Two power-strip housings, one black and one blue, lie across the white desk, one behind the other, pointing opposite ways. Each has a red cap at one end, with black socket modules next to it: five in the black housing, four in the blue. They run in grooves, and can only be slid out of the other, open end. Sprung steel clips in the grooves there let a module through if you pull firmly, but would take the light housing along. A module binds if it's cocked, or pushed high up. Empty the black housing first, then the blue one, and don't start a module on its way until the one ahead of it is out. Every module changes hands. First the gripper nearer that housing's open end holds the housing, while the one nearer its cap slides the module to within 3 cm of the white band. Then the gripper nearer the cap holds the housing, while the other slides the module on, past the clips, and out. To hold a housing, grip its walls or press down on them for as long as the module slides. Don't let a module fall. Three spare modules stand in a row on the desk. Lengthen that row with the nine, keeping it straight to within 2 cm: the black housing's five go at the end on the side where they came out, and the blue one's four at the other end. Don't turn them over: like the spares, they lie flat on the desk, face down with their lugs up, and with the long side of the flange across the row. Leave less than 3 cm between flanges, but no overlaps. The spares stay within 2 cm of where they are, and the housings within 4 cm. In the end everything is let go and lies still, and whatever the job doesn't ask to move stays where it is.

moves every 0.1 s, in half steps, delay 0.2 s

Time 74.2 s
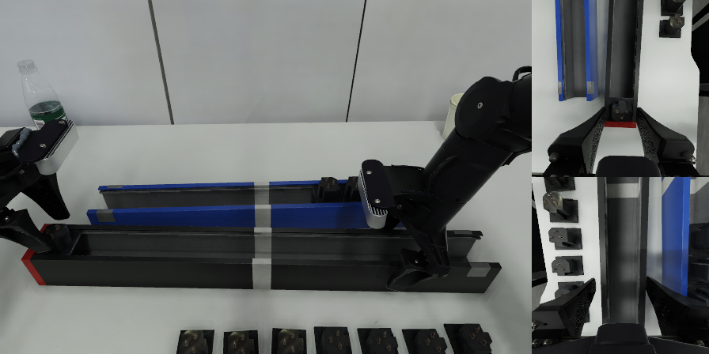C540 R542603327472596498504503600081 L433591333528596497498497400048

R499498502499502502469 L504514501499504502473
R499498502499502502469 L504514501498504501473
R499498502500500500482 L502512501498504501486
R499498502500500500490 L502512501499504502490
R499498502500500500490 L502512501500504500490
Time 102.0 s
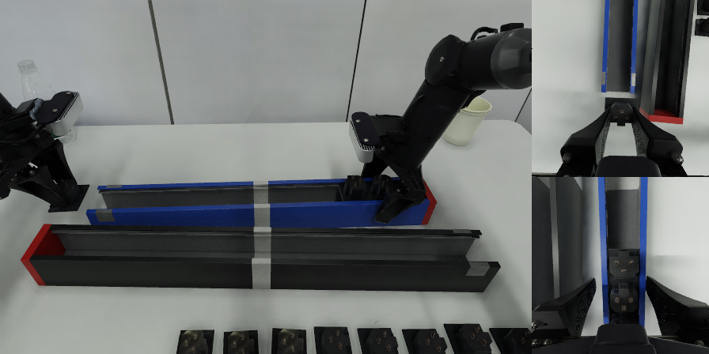C540 R545604356472596496498504600081 L428592352532595499503498400032

R494470507503500503500 L574470398
R492456506 L575486394
R480444505504498507500 L573500394502500499490
R467438506504498509500 L574506396
R455444504503498511500 L575526400
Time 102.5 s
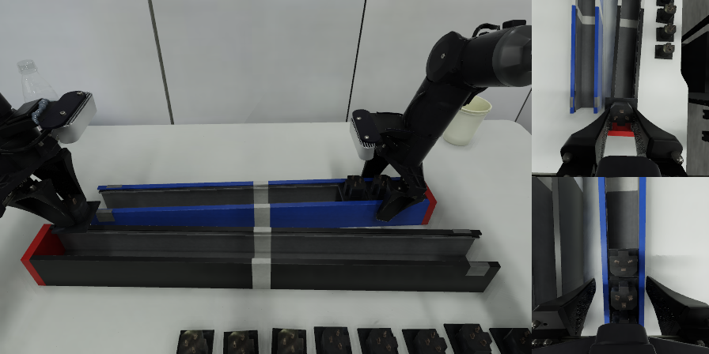C540 R545602357472596496499504600082 L442584332532595495500495400032

R446454502503498511500 L577544401502498499490
R448464500503498511500 L574562411
R452472499504498509500 L571572422
R466476501504498507466 L557570443505496497490
R475478501505498505466 L547564459505496497490
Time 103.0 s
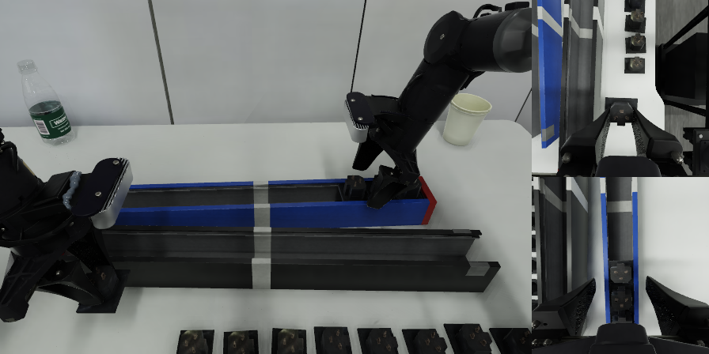C540 R540597357468595496500504600082 L457592310531595494497495400032

R481478503505498505479 L529552479503496497490
R482478503505498505500 L517544490
R482480503503498505500 L507532496
R482482503503496503500 L504524499
R482482503503496503500 L502516499
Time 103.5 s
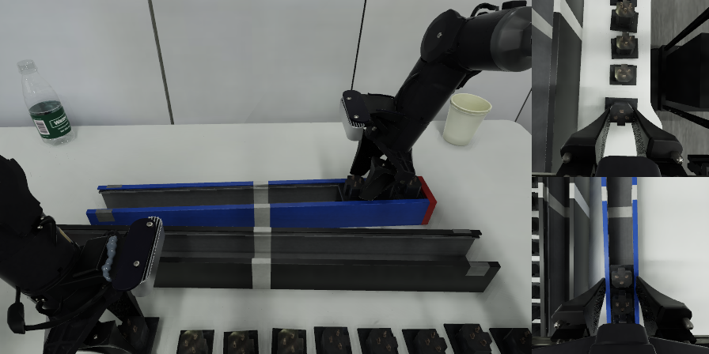C540 R538596357466594496500504600048 L464602303532595496498497400032

R482480503503498503500 L501510498
R483482502 L501508496
R483482502 L501508496
R483482502503496503500 L501508496
R483482502503496503500 L499508496
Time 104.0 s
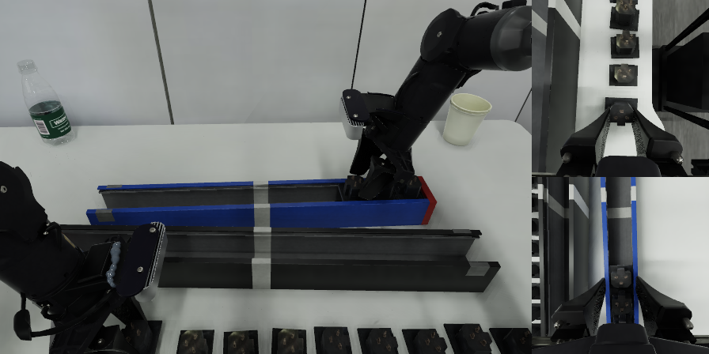C540 R538596357466594497500504600048 L465604303533594497498497400032

R485482502503496503500 L499508498
R485482502503496503500 L499508498
R483482502503496503500 L501506498
R483482502503496503500 L501506498
R483482502503496503500 L501506498
R485482502503496503500 L501506498
R483482502503496503500 L501506498
R485486500 L499506498
R487486501 L499506498
R489486501 L499504498
R489486501
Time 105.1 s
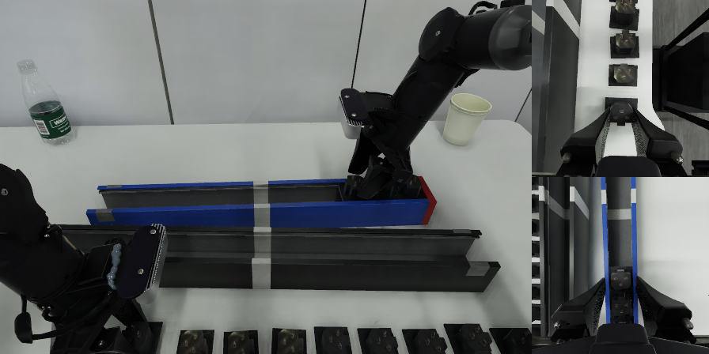C540 R538596357466594497500503600048 L465604303533594497499497400032

R489486501
R489486501
R491488502
R494490500
R496496499
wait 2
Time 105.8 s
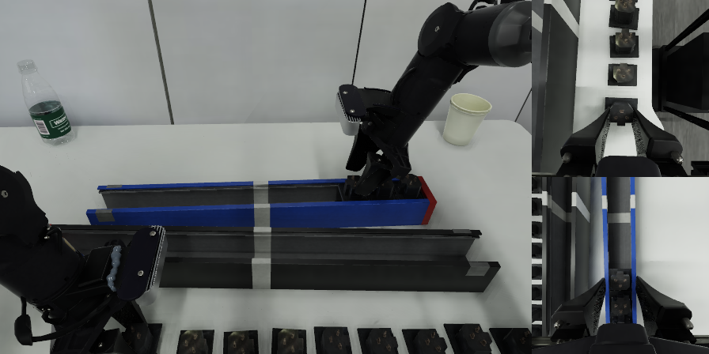C540 R537594357465594497499503600048 L465605302533594496499497400032

hold
L504500501
L506500500
L511502499
L513504497
L511512499
L506520500
L502522501
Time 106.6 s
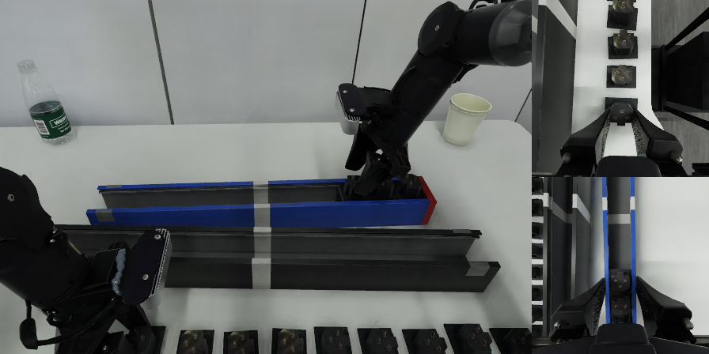C540 R536594357465594497499502600048 L466605302532595496498497400032

L502518501
L502510501
L500508500
L499508498
L499508498
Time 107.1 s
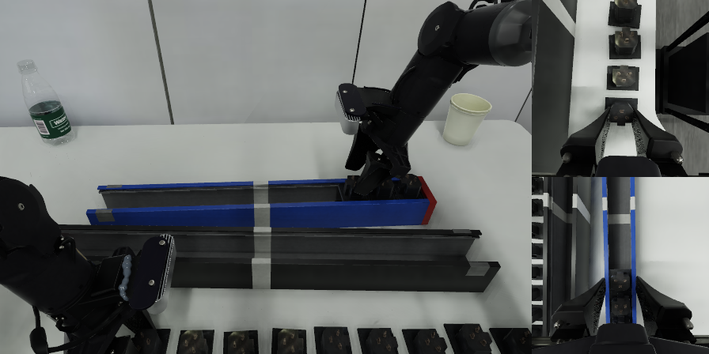C540 R536594357465594497499502600048 L467608303533594497499497400032

L497508495499500502521
L497508495499500502521
L499506496499500502514
hold
hold
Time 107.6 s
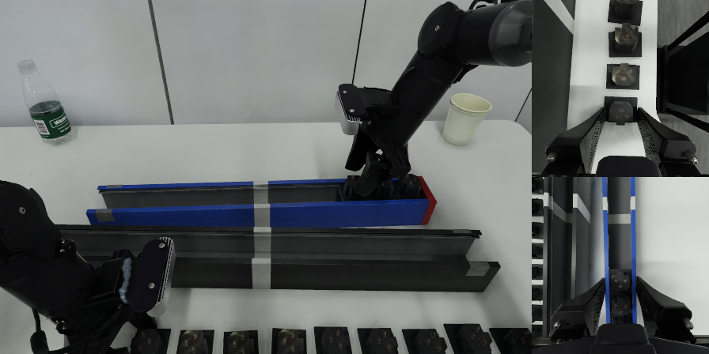C540 R536594357465594497499502600048 L466609302533595498500498400051

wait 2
L500490500
L498478499
L495450509
L493422517
L490402543
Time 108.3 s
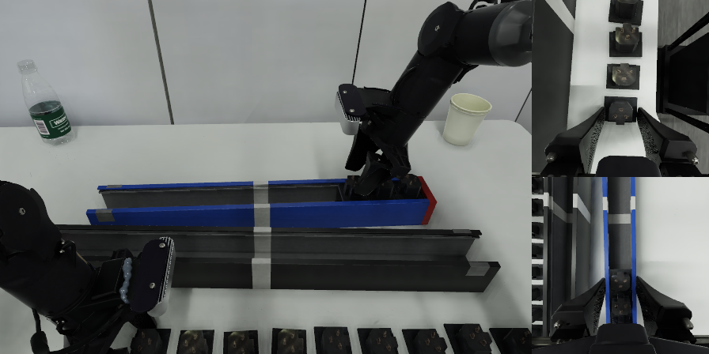C540 R536594357465594497499503600048 L466608302532595498500497400052

L485396560499498502500
L480406586
L478418602498498506500
L477448614498498506530
L478474618498498508530
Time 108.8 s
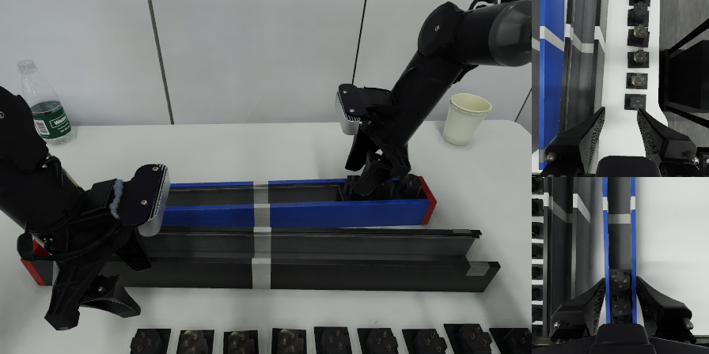C540 R536594357465594497499503600048 L465590314532595499500499400052

L477494620498498506517
L477504622496498505500
L476516616496498505500
L477526606
L480528582
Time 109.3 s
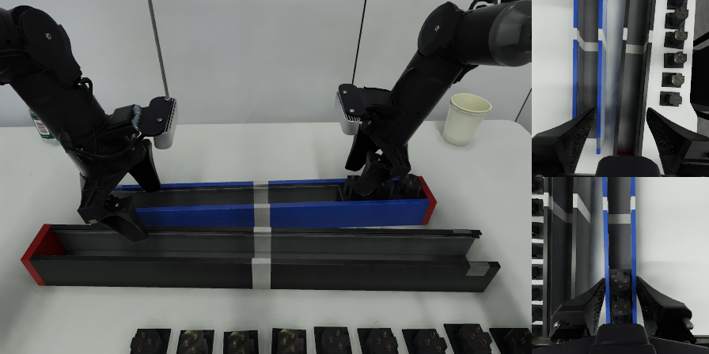C540 R536594357465594497499503600048 L463587340530595498502498400082

L481526563
L486516537
L488508522
L490498508
L491494504
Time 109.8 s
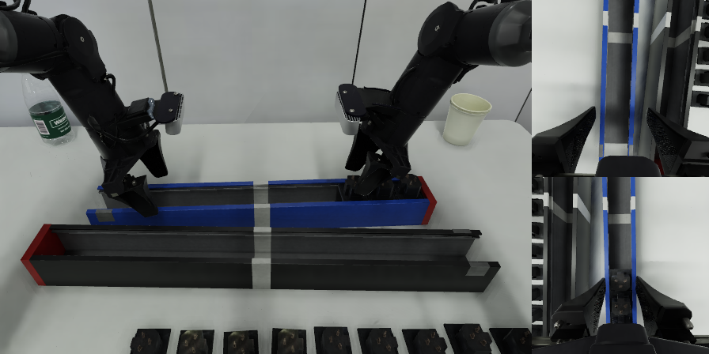C540 R536594357465594497499503600048 L460594355529596497503496400082

L491492502
L491492502
L491492502
L491492502
L491492502
L493494502
L496494501
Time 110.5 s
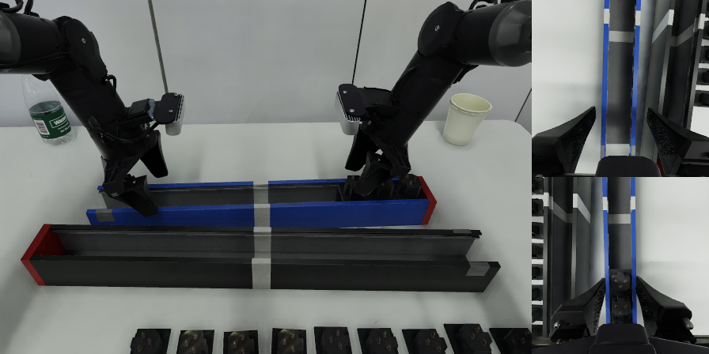C540 R536594357465594497499502600048 L460595355529596497503496400082

L498496501
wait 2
R499504502 L498508501
R498510501499500502500 L495518503501500502500
R498518501 L493536504
R498526499497498503500 L492552506
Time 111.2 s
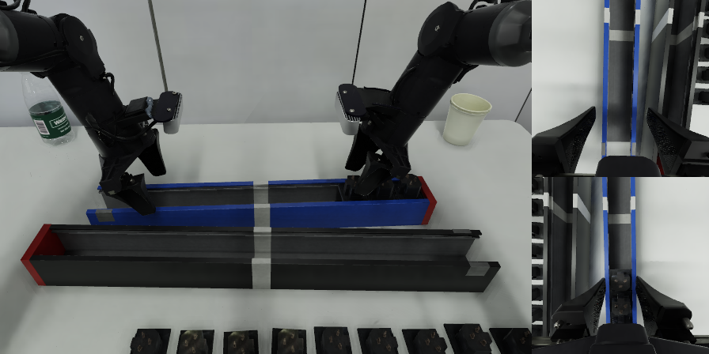C540 R536594357465594497499503600048 L459594355528596497502496400082

R499528502 L495550505
R500528500 L497540503
R502522501498500501473 L499522502502496499469
R502518501498502501473 L501512502502496499469
R502514501498502499485 L501506502501496498483
